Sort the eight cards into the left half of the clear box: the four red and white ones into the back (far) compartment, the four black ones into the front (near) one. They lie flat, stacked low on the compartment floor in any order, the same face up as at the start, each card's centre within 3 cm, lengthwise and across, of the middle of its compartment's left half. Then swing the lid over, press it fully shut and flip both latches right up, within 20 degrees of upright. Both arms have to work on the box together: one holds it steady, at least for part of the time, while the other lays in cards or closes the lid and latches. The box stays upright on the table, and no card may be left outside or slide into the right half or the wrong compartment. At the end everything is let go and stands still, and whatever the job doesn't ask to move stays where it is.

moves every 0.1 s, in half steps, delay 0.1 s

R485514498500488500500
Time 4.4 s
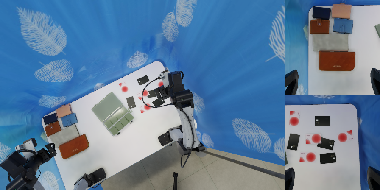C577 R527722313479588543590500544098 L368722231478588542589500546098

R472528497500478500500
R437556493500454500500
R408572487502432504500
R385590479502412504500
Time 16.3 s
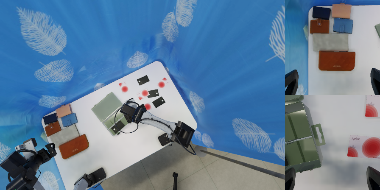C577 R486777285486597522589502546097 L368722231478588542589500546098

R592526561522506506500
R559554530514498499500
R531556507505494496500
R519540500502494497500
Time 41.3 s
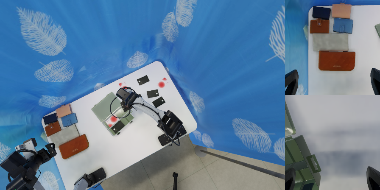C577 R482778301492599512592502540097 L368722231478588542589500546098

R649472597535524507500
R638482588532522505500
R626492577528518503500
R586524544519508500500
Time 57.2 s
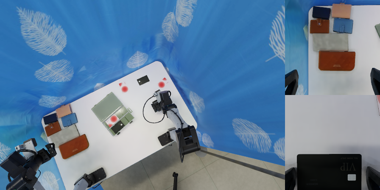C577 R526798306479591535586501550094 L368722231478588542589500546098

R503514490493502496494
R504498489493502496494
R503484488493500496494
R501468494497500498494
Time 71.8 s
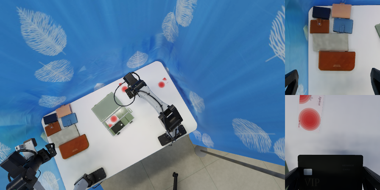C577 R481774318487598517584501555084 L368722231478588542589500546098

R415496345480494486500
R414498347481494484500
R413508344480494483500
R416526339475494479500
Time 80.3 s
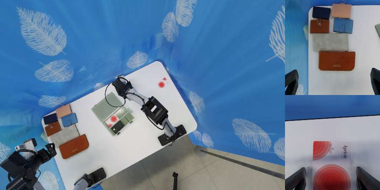C577 R460798335480588543591501541068 L368722231478588542589500546098

R504514498
R505512496
R505512496
R505514496496504500495
R505514496496504500495
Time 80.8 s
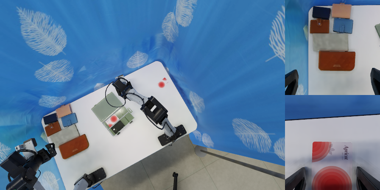C577 R460798335480588543591501541067 L368722231478588542589500546098

R505514496496504500494
R503514495496502500494
R501514494496500500494
R501512491497500498494
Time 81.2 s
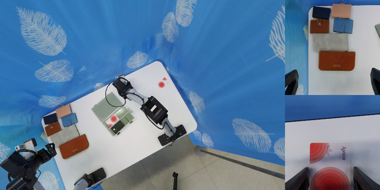C577 R461798335480588544592501539059 L368722231478588542589500546098

R502512492497498498494
R501512491497498498494
R501512491497498498494
R501512491497498498495
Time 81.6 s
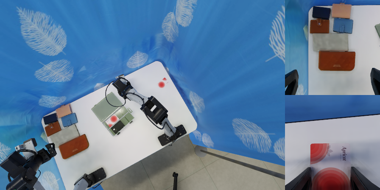C577 R461798336481587544592501538053 L368722231478588542589500546098

R501512491497498498495
R501512491497498498507
R504506486497502498500
R505498480496508500500
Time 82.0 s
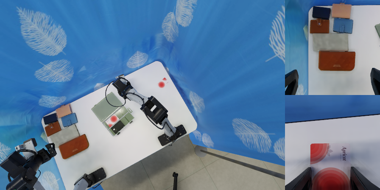C577 R461798336481587544592501538053 L368722231478588542589500546098

R508498475496526500500
R512498472496542500500
R511498469497552498500
R507496472497556501500
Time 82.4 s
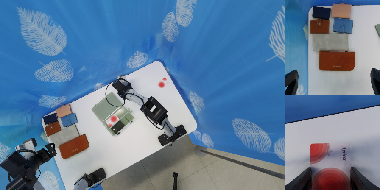C577 R462798334487588546597501526053 L368722231478588542589500546098

R501496479501546503500
R496496486503536502500
R495496492503522502500
R491496495502512501500
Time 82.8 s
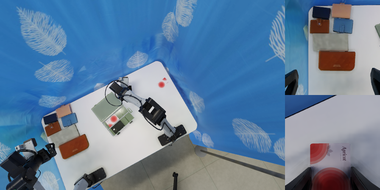C577 R464798332498588547600501503053 L368722231478588542589500546098

R490496494
R488496493
R488496493
R488498493
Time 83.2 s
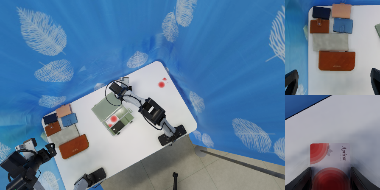C577 R465798332499588547600502499053 L368722231478588542589500546098

R486498492
R488496493
R488496493499496502515
R488496493499496502515
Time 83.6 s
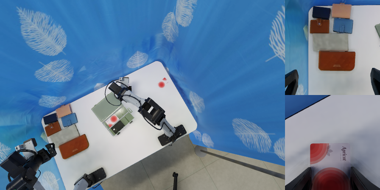C577 R465798332501588548600500498055 L368722231478588542589500546098

R490496497499496502509
R494496499
R496496500
R496496500
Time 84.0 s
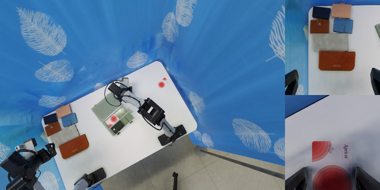C577 R464798331500588548600500499066 L368722231478588542589500546098

R497496501
R497496501
R497476501
R499456502502496501500
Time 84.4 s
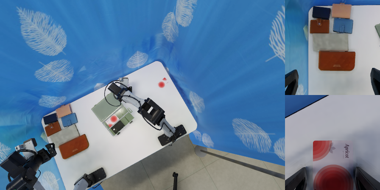C577 R464798330500589546600501499066 L368722231478588542589500546098

R498422503502472501500
R497388505503450502500
R498380508503416506531
R499384509506392510531
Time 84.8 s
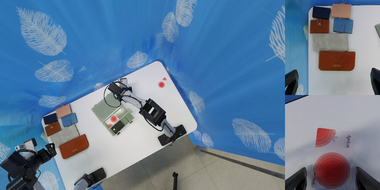C577 R463794327495592540599498516074 L368722231478588542589500546098

R512410507504374505515
R515434497504364498500
R512440488504358498500
R505432487506356501500
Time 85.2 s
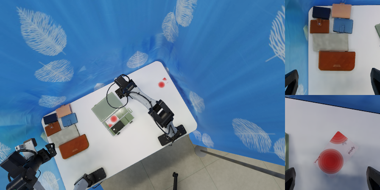C577 R465785326474594524573503568097 L368722231478588542589500546098

R490430508512366512500
R483450520514376515500
R485508529513412510500
R485548538511444509500
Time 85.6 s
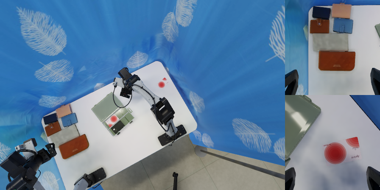C577 R464779325465594500518506598097 L368722231478588542589500546098

R491542534510472506500
R495520536510488506500
R499494537512496507500
R499488537511500509500
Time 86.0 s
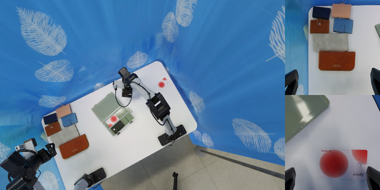C577 R463789326465593493499507600097 L368722231478588542589500546098

R503486534510502506500
R505484531509504505500
R503482530509504505500
R503482530509506505500
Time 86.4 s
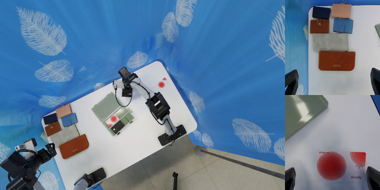C577 R462790326464593493498506600097 L368722231478588542589500546098

R503482530509506505500
R503480530509506505500
R505482524507504504500
R504484516505502503500
R502488508
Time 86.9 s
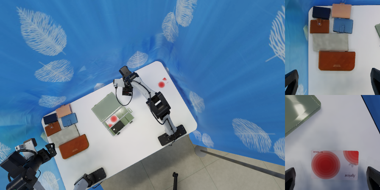C577 R463789329463593496500504600097 L368722231478588542589500546098

R500490504
R498490503
R499490502
R499490502
R499492502
R499492502
R500492500
R500494500
R500494500
R500494500
R500494500
R500496500
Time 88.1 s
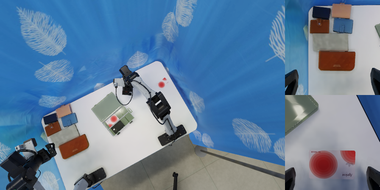C577 R463788330462593497500503600097 L368722231478588542589500546098

hold
hold
hold
R504520500
R508538502503502499500
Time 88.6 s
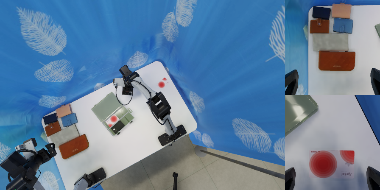C577 R462788330462592498500502600097 L368722231478588542589500546098

R512558500
R522578487497502494500
R522576487492502493500
R521574484491500492500
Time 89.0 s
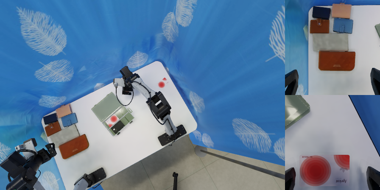C577 R461792333459591503500497600097 L368722231478588542589500546098

R518564485491500492500
R518562481489500491500
R519560479487500490500
R518558481487500490500
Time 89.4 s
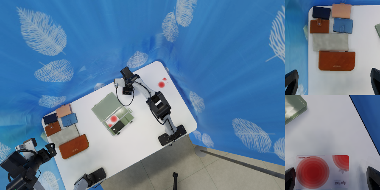C577 R461793333458591504500495600097 L368722231478588542589500546098

R518558481487500490495
R518558481487502490495
R517552482489502491494
R511534490493502496494
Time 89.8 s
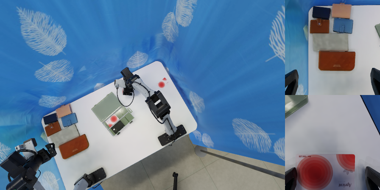C577 R463797332460592501500499600092 L368722231478588542589500546098

R506504494497500498494
R506488497498502496494
R507474500500502496494
R502460504502502497494
